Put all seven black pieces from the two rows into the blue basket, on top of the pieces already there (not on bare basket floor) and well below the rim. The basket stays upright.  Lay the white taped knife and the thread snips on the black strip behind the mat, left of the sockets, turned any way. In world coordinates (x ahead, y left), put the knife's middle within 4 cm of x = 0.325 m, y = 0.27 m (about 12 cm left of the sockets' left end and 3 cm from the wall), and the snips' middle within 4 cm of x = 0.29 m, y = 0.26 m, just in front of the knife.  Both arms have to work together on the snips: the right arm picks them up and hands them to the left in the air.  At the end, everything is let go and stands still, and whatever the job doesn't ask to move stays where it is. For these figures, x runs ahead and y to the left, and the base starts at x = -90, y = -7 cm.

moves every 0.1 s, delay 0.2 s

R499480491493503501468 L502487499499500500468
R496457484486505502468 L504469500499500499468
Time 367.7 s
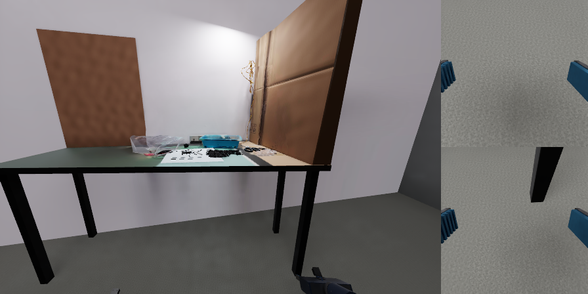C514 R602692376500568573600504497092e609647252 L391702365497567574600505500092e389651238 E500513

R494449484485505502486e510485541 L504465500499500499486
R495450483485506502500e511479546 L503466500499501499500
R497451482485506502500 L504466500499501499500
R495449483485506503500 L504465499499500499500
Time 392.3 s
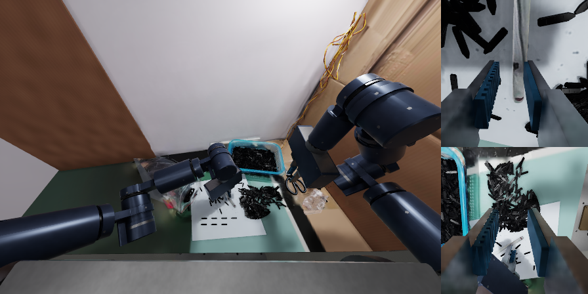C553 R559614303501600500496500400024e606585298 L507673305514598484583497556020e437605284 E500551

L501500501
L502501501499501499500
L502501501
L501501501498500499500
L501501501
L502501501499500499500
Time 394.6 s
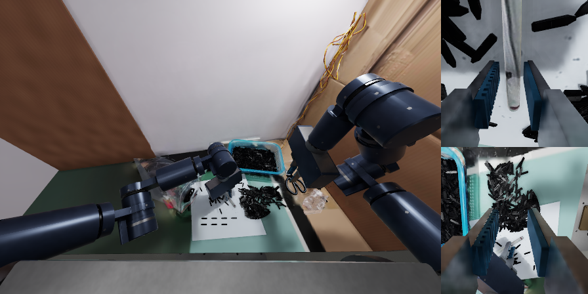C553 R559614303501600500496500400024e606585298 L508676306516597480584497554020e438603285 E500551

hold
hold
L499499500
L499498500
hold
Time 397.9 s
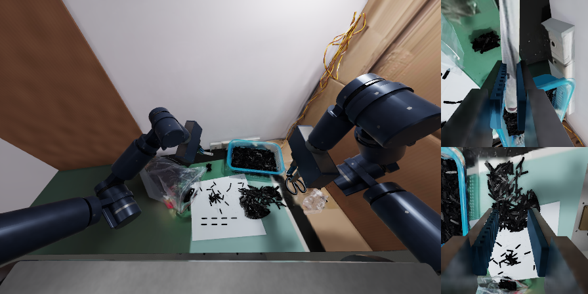C553 R559613303501600500496500400024e606585298 L476646354529591529519465592008e414611289 E500551

L465550529508483499493e496525472
L470541519507488501493e497519477
L481525509504494502493e499510486
L493509502e500503495
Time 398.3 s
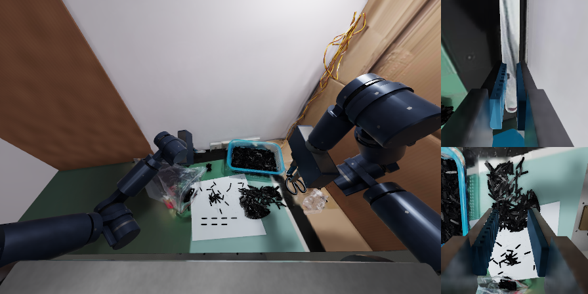C553 R559613303501600500496500400024e606585298 L463667370521585548492453588008e412622279 E500551

hold
hold
hold
hold
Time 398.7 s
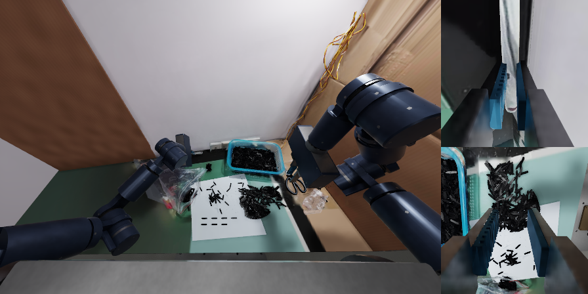C553 R559613303501600500496500400024e606585298 L460672371518585550489451587008e411624276 E500551

L500505500
L500510500
L500509500
L500507500
L500504500
hold
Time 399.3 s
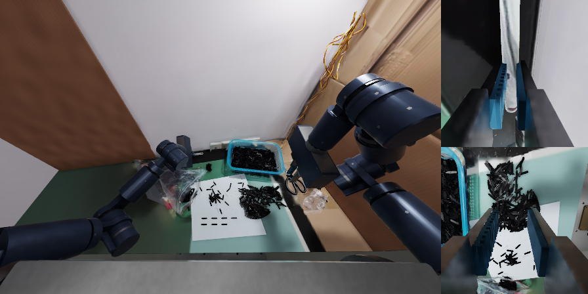C553 R559613303501600500496500400024e606585298 L460675371518584550489451586008e411624275 E500551

L500500500500500500514
L500499500500500500511
hold
hold
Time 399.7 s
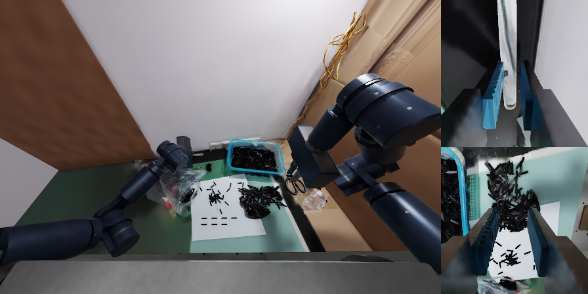C553 R559613303501600500496500400024e606585298 L460675372519584551489450586019e411625275 E500551

hold
hold
L498481496
L497462492
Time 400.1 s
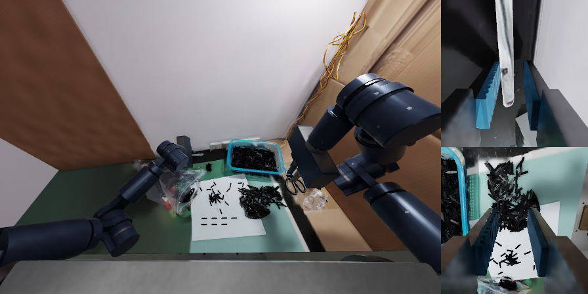C553 R559613303501600500496500400024e606585298 L460675372519584551489450586019e411624275 E500551

L495462484496502503510
L493469478492504507510
L492472474491505509513
L491473471491506510511
